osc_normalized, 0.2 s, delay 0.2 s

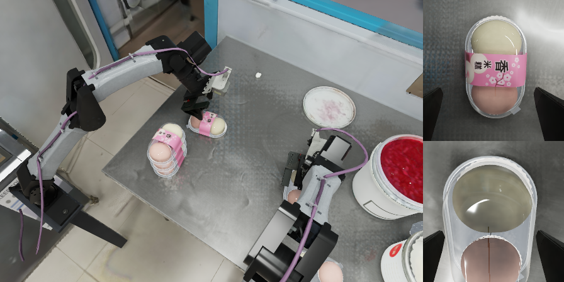R 458 -325 35, 39 12 -91, 28 -96 0, 87. L 500 57 106, 15 -59 -80, -97 -23 -1, 87. Camera 63 -255 823, 41 27 -87, 55 -83 0

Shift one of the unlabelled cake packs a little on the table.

[0.000, 0.000, 0.000, 0.000, 0.000, 0.000, -1.00, 0.007, -0.002, 0.006, -0.002, 0.000, -0.005, -1.00]
